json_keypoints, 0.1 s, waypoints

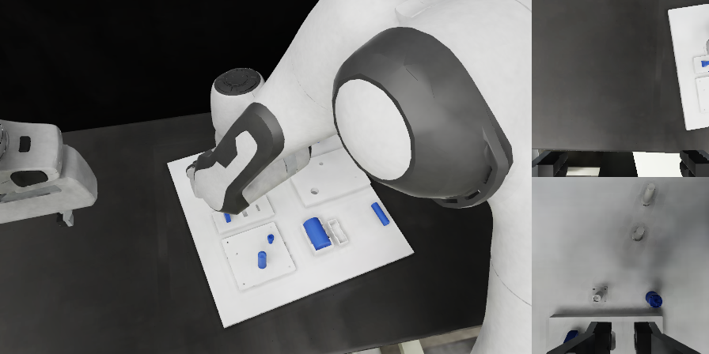R 491 -50 59, 1 -1 -100, 17 -99 1, 16. L 328 249 298, -1 -2 -100, 2 -100 2, 78. Camera -8 16 796, 57 -12 -81, -21 -98 0
{"right": {"points": [489.8, -48.9, 178.8, 488.1, -32.4, 58.5, 494.2, -68.3, 59.0]}, "left": {"points": [329.5, 251.4, 418.3, 329.3, 200.2, 299.2, 326.9, 298.2, 297.4]}}

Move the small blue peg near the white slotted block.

{"right": {"points": [502.0, -68.6, 179.4, 498.8, -49.9, 59.4, 505.6, -88.1, 59.5]}}
